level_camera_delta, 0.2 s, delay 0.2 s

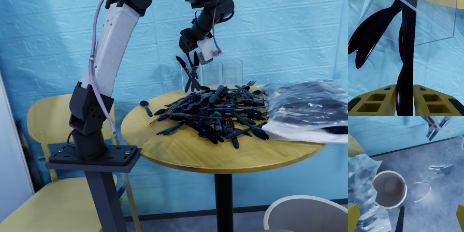R 530 -31 579, 12 87 48, 97 -1 -24, 94. L 33 122 910, -42 60 68, -77 17 -62, 15. Camera 283, -5 38 92, 99 12 0

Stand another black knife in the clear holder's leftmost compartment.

R500500500500500500500 L499524496497500504496
